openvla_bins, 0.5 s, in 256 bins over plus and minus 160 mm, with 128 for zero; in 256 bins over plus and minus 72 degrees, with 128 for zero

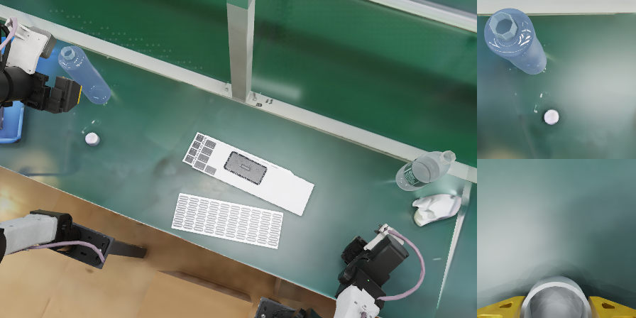R 313 226 990, 33 -10 94, 73 65 -18, 32. L -365 -149 778, 18 -23 96, 94 34 -10, 94. Camera 1031, 0 -27 -96

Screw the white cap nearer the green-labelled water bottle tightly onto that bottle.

128 125 118 128 128 128 0 136 132 130 132 133 131 250
